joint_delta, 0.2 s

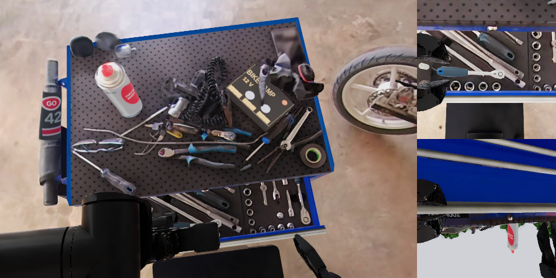R joints 62 -21 -13 -120 81 -22 -37, 239 -221 -51, 90 43 1, -1 -1 100, 12. L joints 68 142 74 -132 101 70 8, 303 81 1, 8 -14 -99, -100 1 -8, 26. Camera 308 -14 761, 27 -2 -96, -13 -99 -2

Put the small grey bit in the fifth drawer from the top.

R445481513507471507551488 L467539534580557495490501
